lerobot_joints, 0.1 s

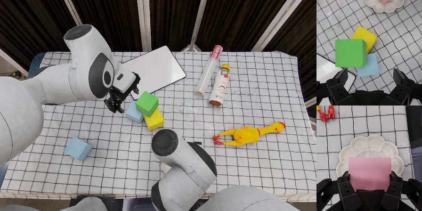R joints 9 -13 34 -170 -6 148 96, 229 -97 76, -2 -26 -96, -100 7 0, 59. L joints -15 -7 4 -144 -20 132 79, 420 126 185, -11 -25 -96, -87 50 -3, 85. Camera 147 3 839, 37 2 -93, 7 -100 1
{"right_j1.pos": 9.2, "right_j2.pos": -13.0, "right_j3.pos": 33.7, "right_j4.pos": -170.0, "right_j5.pos": -6.2, "right_j6.pos": 148.0, "right_j7.pos": 96.4, "right_grip.pos": 70, "left_j1.pos": -15.1, "left_j2.pos": -6.7, "left_j3.pos": 4.4, "left_j4.pos": -143.9, "left_j5.pos": -20.0, "left_j6.pos": 131.7, "left_j7.pos": 78.8, "left_grip.pos": 100}

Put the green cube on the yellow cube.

{"right_j1.pos": 8.0, "right_j2.pos": -13.5, "right_j3.pos": 34.7, "right_j4.pos": -170.9, "right_j5.pos": -6.7, "right_j6.pos": 148.1, "right_j7.pos": 96.8, "right_grip.pos": 23, "left_j1.pos": -16.8, "left_j2.pos": -1.6, "left_j3.pos": 2.6, "left_j4.pos": -138.8, "left_j5.pos": -20.7, "left_j6.pos": 130.9, "left_j7.pos": 75.4, "left_grip.pos": 100}
